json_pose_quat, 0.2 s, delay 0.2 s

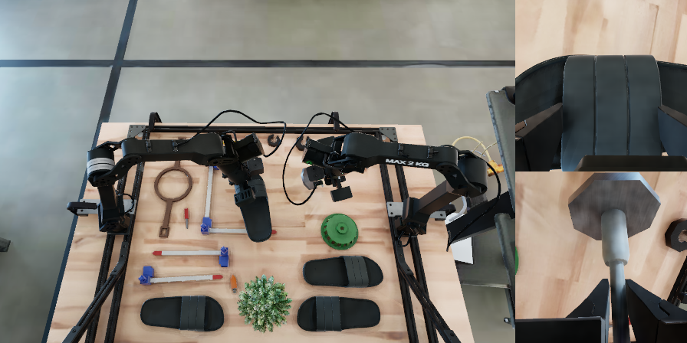R 126 -194 161, 29 4 -96, 92 27 29, 10. L 84 37 128, -12 -40 -91, -96 -19 21, 62. Camera -294 14 1054, 43 0 -90, 1 -100 0
{"right": {"position": [0.126, -0.194, 0.161], "rotation": [0.106, 0.597, 0.789, 0.103], "gripper": 0.010}, "left": {"position": [0.084, 0.037, 0.128], "rotation": [0.196, 0.768, -0.604, 0.079], "gripper": 0.062}}

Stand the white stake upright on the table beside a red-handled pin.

{"right": {"position": [0.222, -0.251, 0.132], "rotation": [0.243, 0.537, 0.807, -0.042], "gripper": 0.000}, "left": {"position": [0.074, -0.041, 0.100], "rotation": [0.200, 0.763, -0.609, 0.081], "gripper": 0.021}}
